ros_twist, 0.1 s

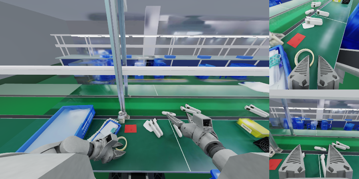R 219 -264 226, 93 0 -37, 1 -100 3, 119. L 95 107 28, 29 -50 -81, -87 -49 0, 38. Base. Camera -115 26 642, 84 0 -54, 0 -100 0

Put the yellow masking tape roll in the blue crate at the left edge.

right_twist: {linear: {x: 0.000, y: 0.000, z: 0.000}, angular: {x: 0.00, y: 0.00, z: 0.00}}
right_gripper: {position: 0.119}
left_twist: {linear: {x: 0.010, y: 0.007, z: -0.003}, angular: {x: 0.04, y: -0.03, z: 0.00}}
left_gripper: {position: 0.000}
cmd_vel: {linear: {x: 0.000, y: 0.000}, angular: {z: 0.00}}
